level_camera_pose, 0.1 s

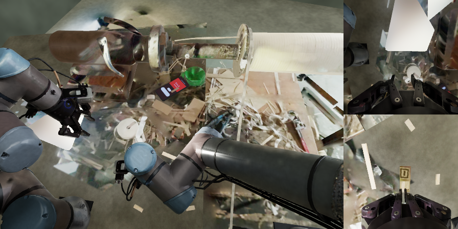R -146 734 151, -14 99 9, -53 0 -85, 9. L -330 570 278, 17 98 -3, 14 0 99, 51. Camera 759, -6 87 48, 100 7 0
R464683288486599509447500415009 L417642320517598497514500599051

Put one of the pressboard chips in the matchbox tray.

R465683287486599509447500415008
